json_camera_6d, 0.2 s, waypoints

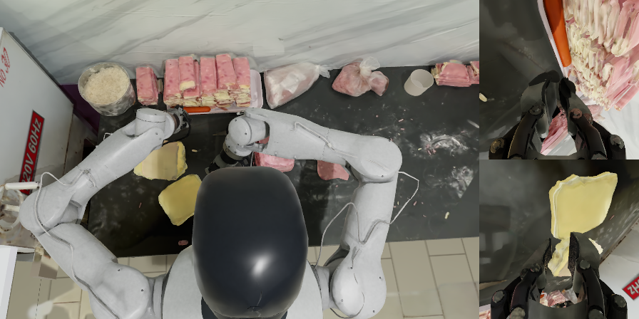R -78 57 1019, -42 58 70, -69 29 -66, 21. L -186 -148 1102, 22 -27 94, 17 -93 -31, 0. Camera 1082, 0 -34 -94
{"right": {"position": [-0.078, 0.057, 1.019], "rotation": [0.586, 0.762, -0.276, -0.692, 0.294, -0.659], "gripper": 0.021}, "left": {"position": [-0.186, -0.148, 1.102], "rotation": [-0.961, -0.226, 0.158, 0.169, -0.935, -0.312], "gripper": 0.000}}

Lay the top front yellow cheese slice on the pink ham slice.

{"right": {"position": [-0.092, 0.059, 1.028], "rotation": [0.586, 0.763, -0.275, -0.696, 0.299, -0.652], "gripper": 0.021}, "left": {"position": [-0.185, -0.148, 1.102], "rotation": [-0.961, -0.224, 0.162, 0.165, -0.936, -0.312], "gripper": 0.000}}
